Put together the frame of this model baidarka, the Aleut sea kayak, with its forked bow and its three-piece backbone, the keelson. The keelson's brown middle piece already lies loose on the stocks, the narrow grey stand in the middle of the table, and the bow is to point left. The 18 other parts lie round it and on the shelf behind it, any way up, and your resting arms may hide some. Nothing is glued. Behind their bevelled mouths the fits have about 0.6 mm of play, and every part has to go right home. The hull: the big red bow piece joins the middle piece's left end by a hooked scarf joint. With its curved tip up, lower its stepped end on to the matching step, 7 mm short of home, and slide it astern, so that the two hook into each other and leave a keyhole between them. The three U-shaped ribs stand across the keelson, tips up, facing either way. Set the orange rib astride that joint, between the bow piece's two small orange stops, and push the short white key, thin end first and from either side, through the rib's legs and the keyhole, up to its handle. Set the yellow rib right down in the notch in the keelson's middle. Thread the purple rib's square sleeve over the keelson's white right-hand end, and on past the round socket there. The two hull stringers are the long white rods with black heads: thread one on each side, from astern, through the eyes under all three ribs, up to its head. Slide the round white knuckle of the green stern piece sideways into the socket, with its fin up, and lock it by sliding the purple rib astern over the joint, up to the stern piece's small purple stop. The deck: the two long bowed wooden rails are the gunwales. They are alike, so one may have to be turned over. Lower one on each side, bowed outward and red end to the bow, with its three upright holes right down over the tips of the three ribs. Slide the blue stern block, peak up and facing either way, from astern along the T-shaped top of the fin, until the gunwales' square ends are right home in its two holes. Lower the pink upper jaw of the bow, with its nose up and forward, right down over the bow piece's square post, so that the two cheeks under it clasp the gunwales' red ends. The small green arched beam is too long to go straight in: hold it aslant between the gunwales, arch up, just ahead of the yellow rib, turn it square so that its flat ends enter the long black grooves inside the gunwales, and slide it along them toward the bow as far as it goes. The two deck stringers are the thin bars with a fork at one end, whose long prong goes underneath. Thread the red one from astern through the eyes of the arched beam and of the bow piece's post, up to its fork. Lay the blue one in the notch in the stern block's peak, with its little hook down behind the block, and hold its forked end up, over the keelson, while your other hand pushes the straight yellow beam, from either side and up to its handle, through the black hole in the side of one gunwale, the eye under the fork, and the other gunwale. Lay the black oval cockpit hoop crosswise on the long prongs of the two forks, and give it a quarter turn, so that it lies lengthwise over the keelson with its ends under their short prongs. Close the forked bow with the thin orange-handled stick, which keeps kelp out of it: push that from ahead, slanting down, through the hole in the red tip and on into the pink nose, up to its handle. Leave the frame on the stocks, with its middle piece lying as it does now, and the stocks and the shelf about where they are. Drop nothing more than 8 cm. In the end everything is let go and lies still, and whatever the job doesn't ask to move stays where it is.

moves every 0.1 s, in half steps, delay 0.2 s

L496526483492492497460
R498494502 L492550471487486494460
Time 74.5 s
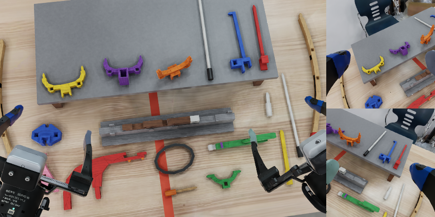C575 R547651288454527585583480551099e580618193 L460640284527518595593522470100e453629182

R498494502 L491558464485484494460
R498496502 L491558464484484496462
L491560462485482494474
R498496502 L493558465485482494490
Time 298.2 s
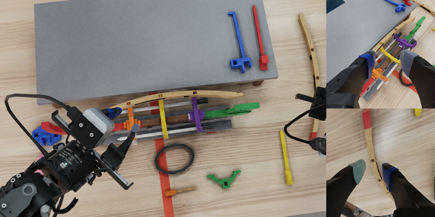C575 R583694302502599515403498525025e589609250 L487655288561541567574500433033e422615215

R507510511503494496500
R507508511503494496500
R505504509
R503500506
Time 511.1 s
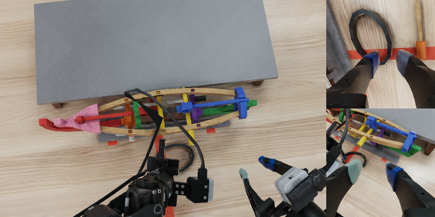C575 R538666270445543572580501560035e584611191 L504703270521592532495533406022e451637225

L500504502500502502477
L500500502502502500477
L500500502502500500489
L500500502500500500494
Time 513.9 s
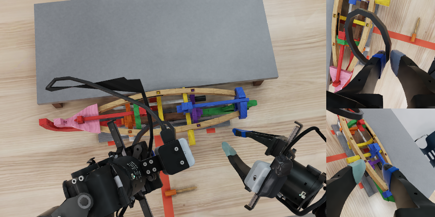C575 R528662282425531559539449577026e588619208 L497662272534588533540518410006e441633222

R486496518518482488500 L488504573496484483494
R487496521518484488500 L497528568496486481494
R487496519515484490500 L494542558494486483494e508500517
R485496522520480488500 L496524534497492492494e502496512
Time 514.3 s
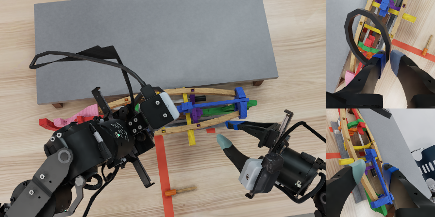C575 R525662285421530553525437573026e588621213 L494660286541584536552511415006e441631228

R482496526524476485500 L494508511
R480496528526476483500
R480494528526476483500
R480494528526474485500
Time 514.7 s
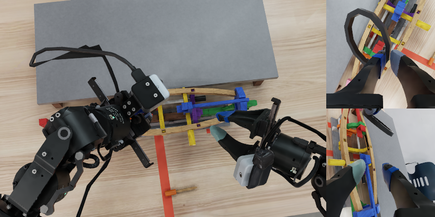C575 R522661289416531545508425566026e587622219 L493664292543582537557507418006e442631230

R482492530526474485500
R482494532526476483500
R480492530526476483500
R476492527526476485500
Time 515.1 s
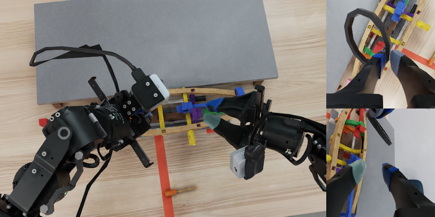C575 R518660293413534535487415550026e586623228 L494664292543582537557507418006e442631230

R476490527526476485500
R478492529526476485500
R478490529526474485500
R478492527524476485500
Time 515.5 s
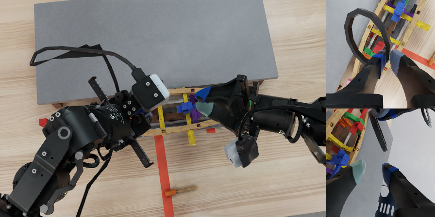C575 R514659298411539526469410530026e584623236 L494664292543582537557507418006e442631230

R479492525522480487500
R484494518515484492500
R484498512511490495500
R487502510506494497500
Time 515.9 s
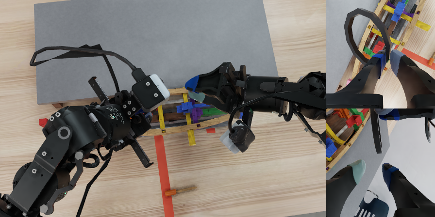C575 R510657302412544518457410510026e581623244 L494664292543582537557507418006e442631230

R483502510506494497500
R485502510506494497500
R483502510506494497500
R487502506504496497500
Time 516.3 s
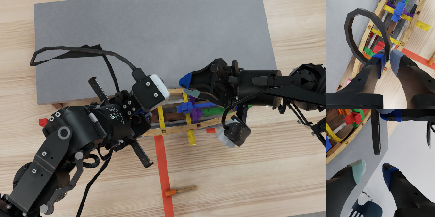C575 R508658304413546516454411503026e579623247 L494664292543582537557507418006e442631230

R493498505
R497498504
R497498504
hold
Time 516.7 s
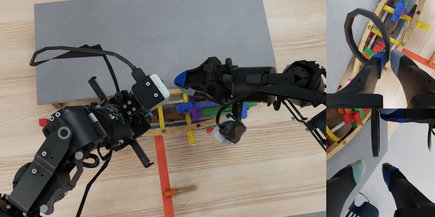C575 R506658305413547515453412500026e577623248 L494664292543582537557507418006e442631230

hold
hold
hold
hold
R488506500502500502500
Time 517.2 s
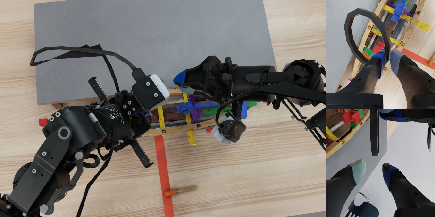C575 R506658305413547515453412500026e577623249 L494664292543582537557507418006e442631230

R478512501
R476514501
R481510504
R487506506
R487506506
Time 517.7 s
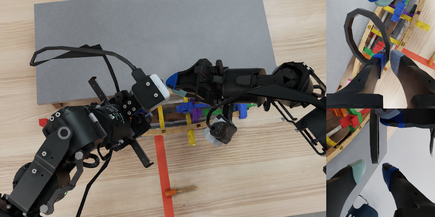C575 R502660305413546515453412499026e575624249 L494664292543582537557507418006e442631230

R487506504
R487506504
R487506504
R491504505
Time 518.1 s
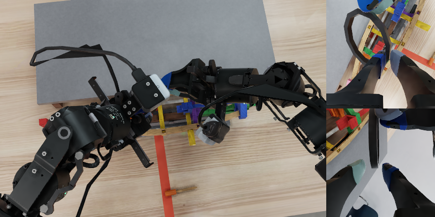C575 R500661305413546515453412499026e573625250 L494664292543582537557507418006e442631230

R496500503502500502475
R499498504502500500475
R502500502500500500488
R502500502500500500492
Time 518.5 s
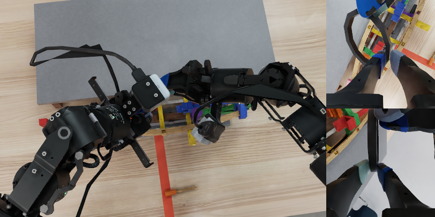C575 R498662306412545515454411499011e571626251 L494664292543582537557507418006e442631230

R502500502500502500492
R502500502500502500492
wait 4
L500500500500500500514
L500500500500500500514
L500500500500500500511
hold
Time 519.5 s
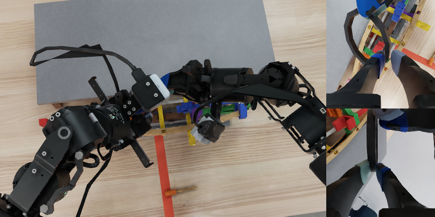C575 R498662306412546515454411499009e571626251 L494664292543582537557507418013e442631230

hold
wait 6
L489480492
L478458483
L465452477495494493500
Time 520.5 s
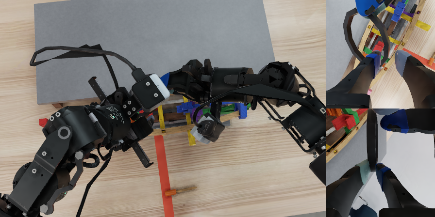C575 R498662306412545515454411499010e571626251 L494664292544582536556506418019e441631230

L461458475488488484500
R519490496 L451482471482482482500
R537482493 L448502467478480481500
R530480486502492498492 L461522473482484484500
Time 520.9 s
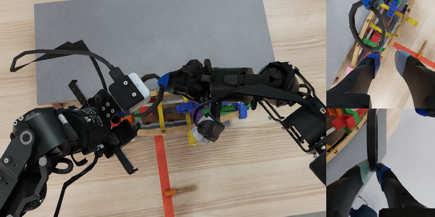C575 R498662306412545515454411499010e572625251 L488655287549581534560497420019e436628226

R507482479502484498492 L476530485488488486500
R469492478502478500492 L489524489491494493500e492494485
R449500485504478501492 L493510495496496499500
R443506489504480501492
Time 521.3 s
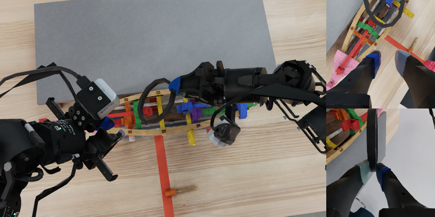C575 R502659303412546509453412495010e575624250 L482658283555578530566482427019e432627220

R468504496502488498492
R476502499500492498492
R474504497502492500492
R471504494502490500492
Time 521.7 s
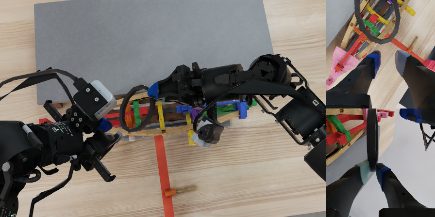C575 R493659300411546500455412488010e569624254 L481659283554578530566481428019e431626219

R476504495500492500492e487490519
R482502500500494500492e492488517
R486504500502494498492
R486502500
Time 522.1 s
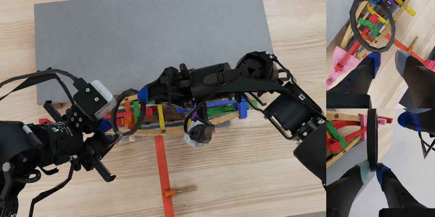C575 R489660299411546494456412485010e566624257 L481658283554578530567481428019e431626219

R484500498502496500492
R486502500502496498492
R492500501
R496498501
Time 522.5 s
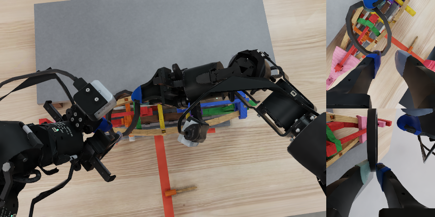C575 R486661299412546492456412483010e564623258 L481658283554578530567481428019e431626219

hold
hold
L508512503
L515520506
L517520506
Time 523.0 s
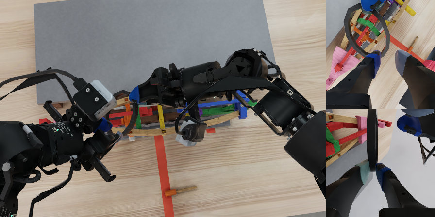C575 R485661299412546492456412482010e563623259 L481659283554579530567482428019e432626219

L513516506
L509512507
L509510507
L509510507
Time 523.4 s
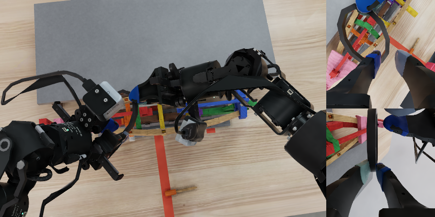C575 R485661299412546492456412482010e563623259 L484662283554579530567482428019e434628220

L509512505
L509512505
L508506503500502500481
L504502503500502500481
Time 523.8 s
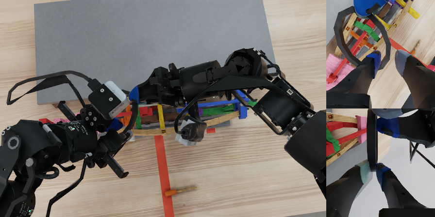C575 R485661299412546492456412482010e563623259 L485665284554579530567482428019e435629221

L502498502500502498492
L502498502500502498492
L502498502500500500492
hold
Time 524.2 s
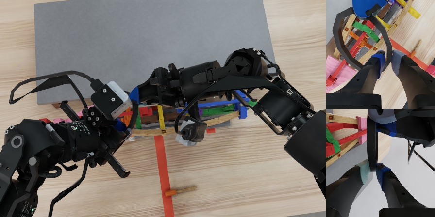C575 R485661298412547491455412482010e563623259 L485666284554579529567482428008e435629221

hold
hold
hold
R500500500500500502514
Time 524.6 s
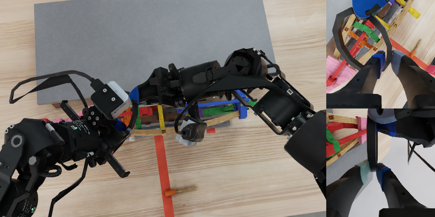C575 R485661298412547491455412482010e563623259 L485666285554579529566482428008e436629221

R500500500500500500514
R500502498498500500511
hold
hold
hold
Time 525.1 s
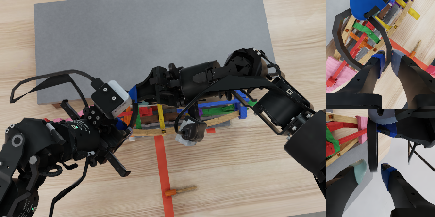C575 R485661299412546491456412482022e564623259 L486665285554579530567482428007e436629221

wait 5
R526488503
R550476505
R566478507492510501500
R560488502481518506500
R554512489475522507512 L485478492
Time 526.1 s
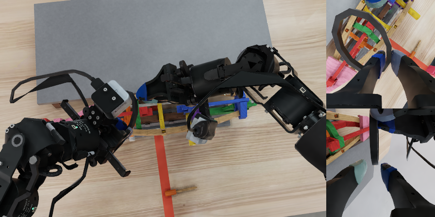C575 R491658299411546491456412484022e567622258 L486665285554579529567482428007e435629221

R550528484473524505512 L470456484
R549534482473524505507 L482462496497490510493
R551532482475526505500 L510480503490482517493
R551532482475526503500 L545496512487480519493
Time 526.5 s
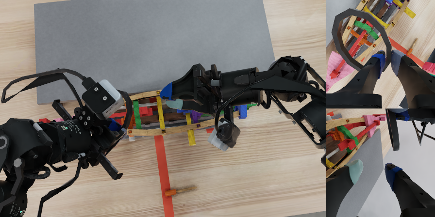C575 R501660298409540497460409506033e575623252 L482660283553580529568481429007e434628221

R551532480473526503500 L553508523487478521493
R551532480474526501500 L562516522486478518493e547504573
R553532481474526501500 L555520523485476520493e545494574
R553532481474526501500 L549522523485476522493
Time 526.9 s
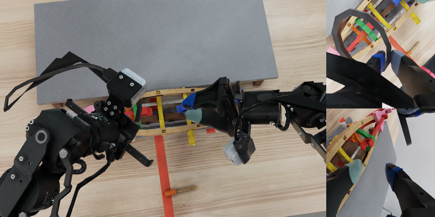C575 R511666294408538507466411529034e580623244 L490661286537589528580485443007e441630230

R553532481476528499500 L554520521485476520493
R534522486486516498500 L532512514490486513493
R530518486486514498500 L526512514492488511493e527480540
R532516490486516498500 L522516513492484515493e529476542
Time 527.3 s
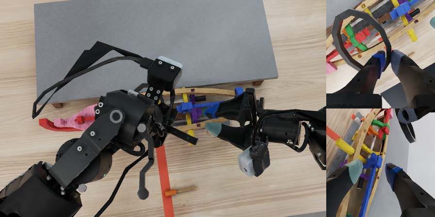C575 R520672291409539517473417549034e584623237 L500665290520595523590491457007e452629243

R534520484486516496500 L528514514492488515493
R522514489490510499500 L519508511495492509493
R513512496494506499500 L507512507497494506493
R508512501496504499500 L503516504497496504493
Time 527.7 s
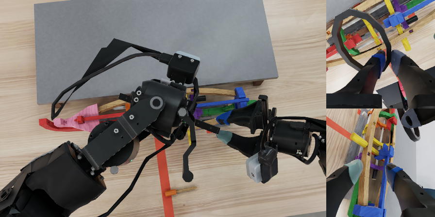C575 R526675289412541522478422558034e587622234 L506668292511598519594496466007e458626249

R508514501496504499500 L506518503e505492511
R504512503496504499500 L506516503499496504493e503490510
R502512502496504499500 L501512506499496506493
R502512502496504499500 L503512506
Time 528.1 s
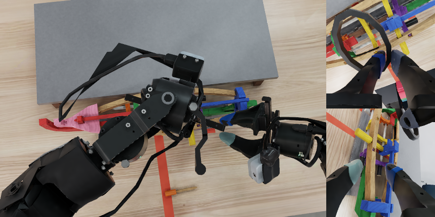C575 R527677289412542524480423561034e586622233 L507671292508598517595498468007e460626251

R504510503496504499500 L503512504
R504506501 L502508502
hold
hold
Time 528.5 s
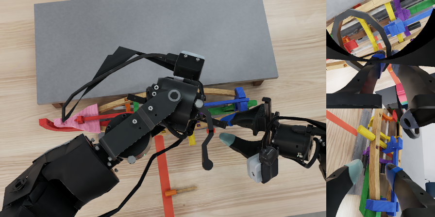C575 R528679289413542525481425563034e586623233 L507673293506598517596499471007e462625252

hold
hold
hold
hold
hold
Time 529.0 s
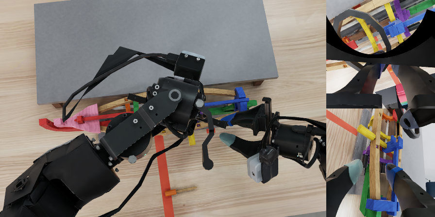C575 R528679289413543525481425563034e585623234 L507673293506598517595499470007e462625252

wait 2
R495506505 L500508498
R489512511 L502516498500502500493
R484512514 L501514496
R484510512 L500506498
R491506509
R491506507
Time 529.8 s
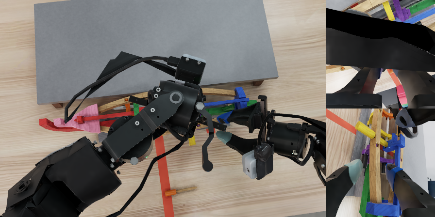C575 R526681291413543526482425564034e583625235 L508675293506598517595499469007e462626251

R491506509
R489508509 Le495492507
R489508509 Le495492507
R489508509 L496498503
